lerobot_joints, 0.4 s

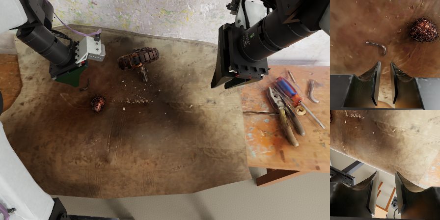R joints 13 94 85 -60 -19 9, 317 -97 183, 26 39 -89, 17 -92 -35, 29. L joints 13 121 96 -65 18 87, 395 302 60, 7 -29 -95, -96 -26 1, 18. Camera 54 -6 550, 46 6 -89, 6 -100 -4
{"right_j1.pos": 12.9, "right_j2.pos": 93.8, "right_j3.pos": 84.9, "right_j4.pos": -60.3, "right_j5.pos": -18.9, "right_j6.pos": 9.2, "right_grip.pos": 34, "left_j1.pos": 12.6, "left_j2.pos": 120.5, "left_j3.pos": 95.6, "left_j4.pos": -64.8, "left_j5.pos": 17.6, "left_j6.pos": 87.3, "left_grip.pos": 20}

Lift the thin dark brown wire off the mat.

{"right_j1.pos": 12.9, "right_j2.pos": 93.8, "right_j3.pos": 84.9, "right_j4.pos": -60.3, "right_j5.pos": -18.9, "right_j6.pos": 9.2, "right_grip.pos": 34, "left_j1.pos": 12.7, "left_j2.pos": 121.6, "left_j3.pos": 92.6, "left_j4.pos": -60.6, "left_j5.pos": 17.8, "left_j6.pos": 87.2, "left_grip.pos": 20}
